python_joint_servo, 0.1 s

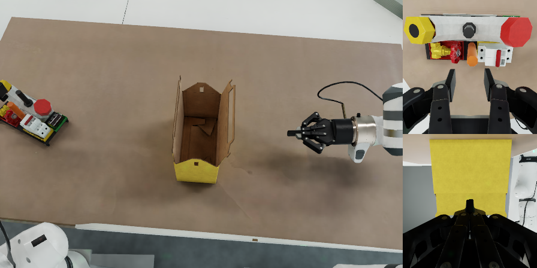R joints -11 5 -4 -141 72 89 33, 423 -250 141, -2 98 -19, -100 -2 0, 0. L joints 38 -12 -16 -126 -5 116 50, 454 612 195, 3 -1 -100, -37 -93 -1, 39. Camera 8 1 965, 43 2 -90, 7 -100 2
right.servo_j([-0.192, 0.083, -0.067, -2.455, 1.252, 1.552, 0.575])
right.gripper.move(0.000)
left.servo_j([0.659, -0.209, -0.274, -2.195, -0.086, 2.026, 0.866])
left.gripper.move(0.039)

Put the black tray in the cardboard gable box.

left.servo_j([0.652, -0.181, -0.285, -2.206, -0.068, 2.042, 0.867])
left.gripper.move(0.040)
